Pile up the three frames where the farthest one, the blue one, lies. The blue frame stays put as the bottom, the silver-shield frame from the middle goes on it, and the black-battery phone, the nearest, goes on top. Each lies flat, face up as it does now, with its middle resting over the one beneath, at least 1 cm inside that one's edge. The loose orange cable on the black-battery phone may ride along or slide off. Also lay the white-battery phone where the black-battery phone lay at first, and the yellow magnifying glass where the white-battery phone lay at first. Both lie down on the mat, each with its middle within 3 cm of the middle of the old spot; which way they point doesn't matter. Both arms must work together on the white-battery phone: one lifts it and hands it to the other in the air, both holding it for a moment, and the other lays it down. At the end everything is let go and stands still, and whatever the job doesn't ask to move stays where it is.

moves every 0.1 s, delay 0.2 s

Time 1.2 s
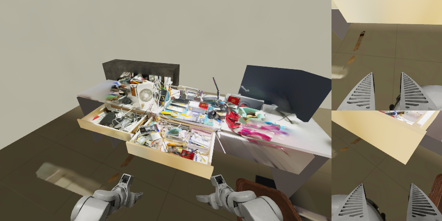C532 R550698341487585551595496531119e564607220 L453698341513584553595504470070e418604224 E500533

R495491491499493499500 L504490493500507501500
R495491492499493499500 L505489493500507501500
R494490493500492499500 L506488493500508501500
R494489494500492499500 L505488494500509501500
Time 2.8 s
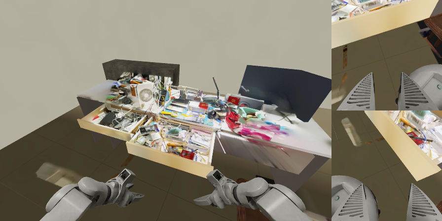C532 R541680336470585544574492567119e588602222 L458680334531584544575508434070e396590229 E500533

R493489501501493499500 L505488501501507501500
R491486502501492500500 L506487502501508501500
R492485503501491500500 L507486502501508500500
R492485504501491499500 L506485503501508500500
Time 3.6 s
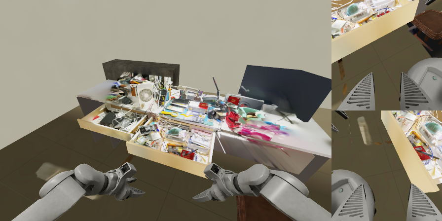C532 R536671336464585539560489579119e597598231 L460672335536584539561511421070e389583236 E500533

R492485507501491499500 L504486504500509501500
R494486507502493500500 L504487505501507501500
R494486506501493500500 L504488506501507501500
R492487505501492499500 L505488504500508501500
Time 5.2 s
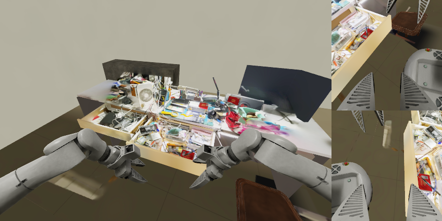C532 R526652343454586523523487596119e608588256 L467653341547585523523513404070e382568257 E500533

R495485513502492499500 L502486511502507501500
R498489511502495500500 L500490508502505501500e497484512
R498490509502496500500 L500491507501505501500e497482513
R496489507501494499500e504487517 L499488511501505501500
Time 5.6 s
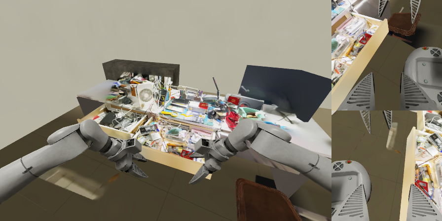C532 R524647347452586519512485598119e608585264 L468649344549585519513514402070e382564263 E500533

R494487509501493499500e504484522 L501485512501506501500
R497482516502493499500 L503486510501507501500
R496483513502493499500 L504486511502507501500e501484517
R496488510502495500500 L502490508501505500500e499483513
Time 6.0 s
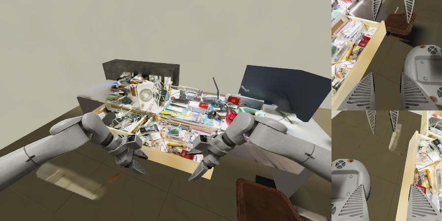C532 R522644349452586515503485599119e608582269 L468645347549586515504515401070e382560268 E500533

R497494506 L497491510
R499499502e503493504 L498496505
Re504493503
R502497503
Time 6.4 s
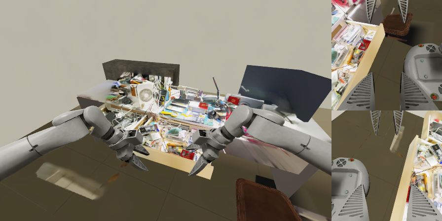C532 R521641351451586514499484599119e608580272 L469642349549586514500516401070e382556271 E500533

R500498501
hold
hold
hold
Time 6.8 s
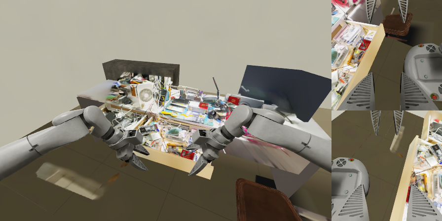C532 R521641351451586514499484599119e609578273 L469642349549586513500516401070e382556272 E500533

B505502497
B510504495
B514505493
B518507492
B520508492
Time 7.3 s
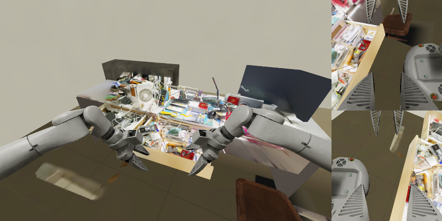C532 R521641352451586514499483599119e609578273 L469642350549586513500515401070e381556273 E500533

B521508492
B521509492
B521509491
B521509491
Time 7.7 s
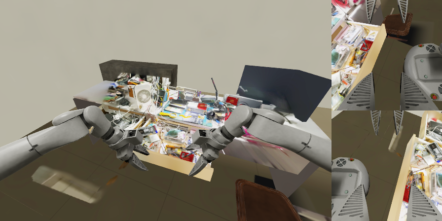C532 R529640358451586514499483599119e617577280 L477641356549586513500515401070e390555278 E500533

B521508491
B521508491
B521508492
B521508492
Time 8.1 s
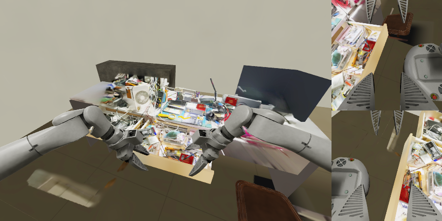C533 R528640351451586514500483599119e616578272 L476642349549586513499515401070e389555272 E500533

B521509492
B521509491
B521509491
B521509491
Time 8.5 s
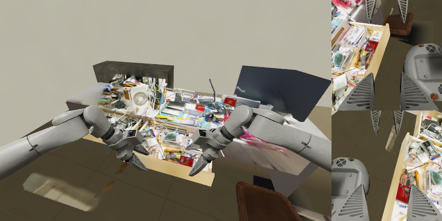C534 R526642354451586514500483599119e614579274 L474644352549586513499515401070e386557275 E500533

B521509491
B521509492
B521509492
B521508491
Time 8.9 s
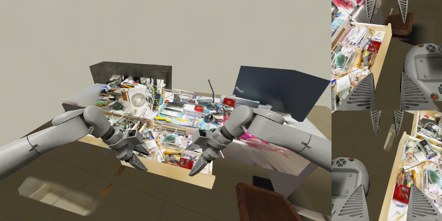C533 R522639353451586514500483599119e610576274 L470641351549586513499515401070e382554274 E500533

B521508491
B521508491
B520508492
B520509492
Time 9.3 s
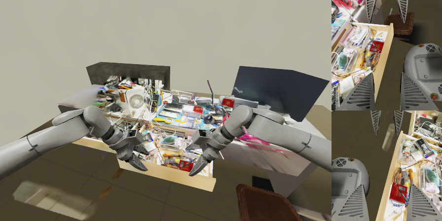C533 R527643351452586515501483599119e614580271 L475644350550586512498515401070e386558274 E500533

B520509492
B521509491
B521509491
B521509491
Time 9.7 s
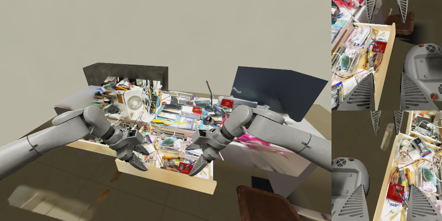C533 R526644358452586514500483599119e614581279 L475645356549586513499515401070e386559280 E500533

B521509491
B521509492
B521509492
B521508492
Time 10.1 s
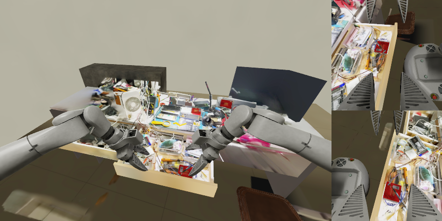C532 R525640354452586515500483599119e612577275 L473641353549586513498515401070e384555276 E500533

B521508492
B521508491
B521509491
B521509491
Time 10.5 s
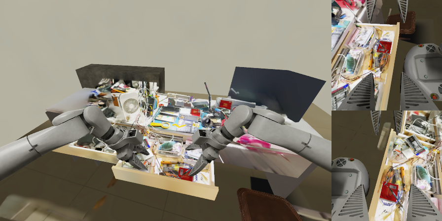C533 R527641355451586514500483599119e614579276 L475643353549586513499515401070e387556277 E500533

B521509491
B520509492
B520509491
B520509491
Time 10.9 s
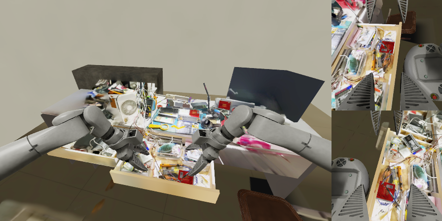C533 R527642352452586515501483599119e614580272 L475644350550586513498515401070e386557274 E500533

B521509491
B521509492
B521509492
B521509492
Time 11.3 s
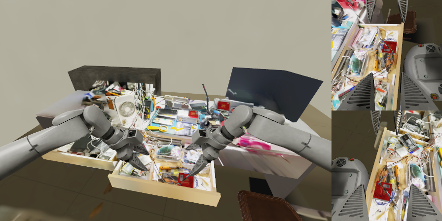C533 R525641353451586514499483599119e613578275 L473642351549586513500515401070e385556274 E500533

B521508492
B521508491
B520508491
B520509491
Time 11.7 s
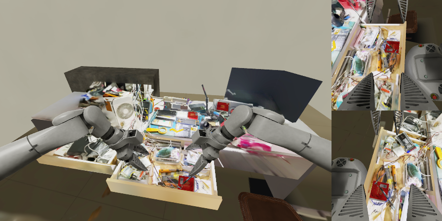C533 R526642355451586514500483599119e614579276 L475644353549586513499515401070e386557276 E500533

B520509491
B520509492
B521509491
B521509491
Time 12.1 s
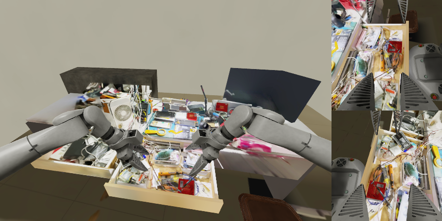C533 R524641353452586514500483599119e612578274 L473642352549586513499515401070e384556275 E500533

B521509492
B521509492
B521509492
B521509491
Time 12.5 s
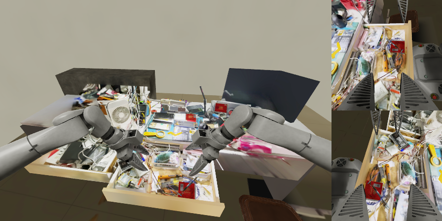C533 R526644354451586514499483599119e615581276 L474646352549586514500515401070e387559274 E500533

B521509491
B520509491
B520509491
B520509492
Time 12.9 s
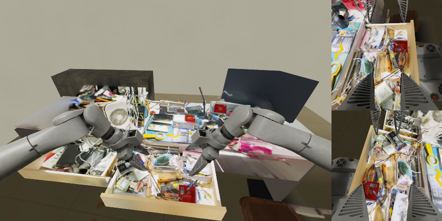C533 R526641354452586515500483599119e613578274 L474642352549586513498515401070e386556276 E500533

B520509492
B521509492
B521509491
B521509491
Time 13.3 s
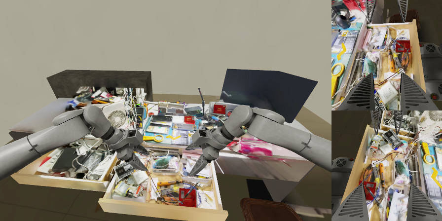C533 R526643353452586515500483599119e614580273 L475644351549586513499515401070e386558275 E500533

B521509491
B520509492
B520508492
B520508491
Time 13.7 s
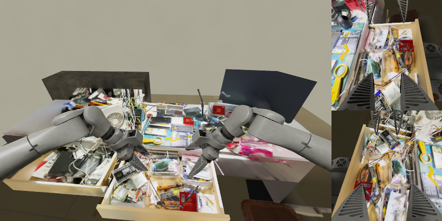C533 R526638353452586515500483599119e613575274 L474639352549586513499515401070e385553275 E500533

B520508491
B521509491
B521509491
B521509492
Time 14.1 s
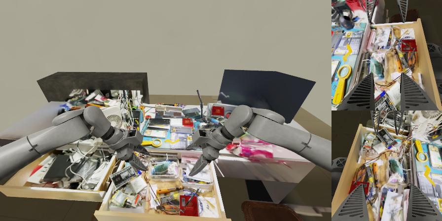C532 R523639355451586514500483599119e610576276 L471640353549586513499515401070e383554277 E500533

B521509492
B520509492
B520509492
B520509491
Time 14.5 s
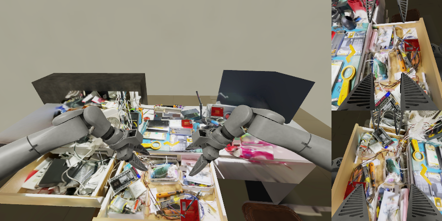C533 R525640355451586514500483599119e613577276 L474642353549586513499515401070e386555276 E500533

B520509491
B521509491
B521509491
B521509492
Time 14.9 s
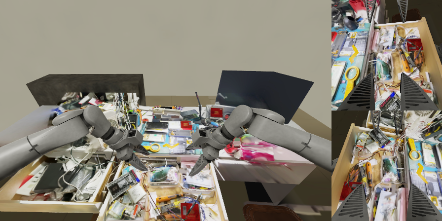C533 R528638352452586515500483599119e616576273 L477640351549586513499515401070e388553275 E500533

B520509492
B520509492
B520509491
B520509491
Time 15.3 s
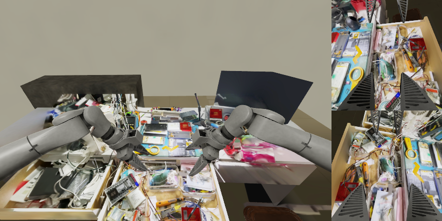C533 R526642351451586514500483599119e613579272 L474644350549586513499515401070e386557273 E500533

B521509491
B521509491
B521509492
B520509492
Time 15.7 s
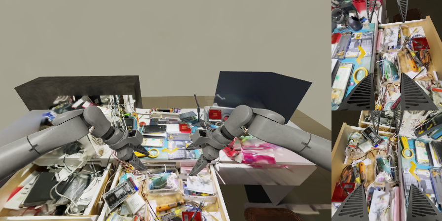C533 R527643353452586515500483599119e614581273 L475645351549586513499515401070e387558275 E500533

B520509492
B520509491
B520509491
B521509491
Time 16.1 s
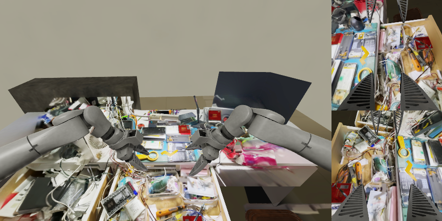C533 R526642358451586514499483599119e615580280 L474644356549586513500515401070e387557278 E500533

B521509491
B521508492
B521508492
B521508492
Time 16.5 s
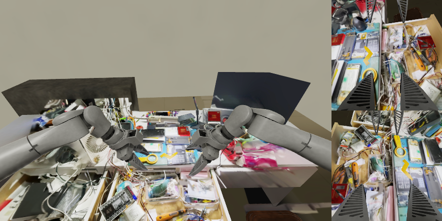C533 R523640357451586514500483599119e611577278 L471642355549586513499515401070e383555278 E500533

B516506494
B511504496
B507502498
hold
